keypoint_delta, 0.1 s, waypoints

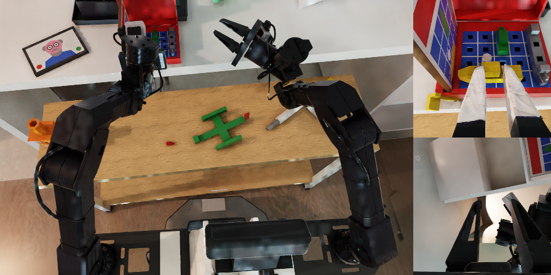R 39 546 513, -85 -25 47, -39 89 -24, 31. L -164 631 523, -9 40 91, 99 -2 10, 18. Camera 705, 0 93 38, 100 0 0

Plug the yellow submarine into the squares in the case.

R499499499502497502499506500 L498505505482499499517499503
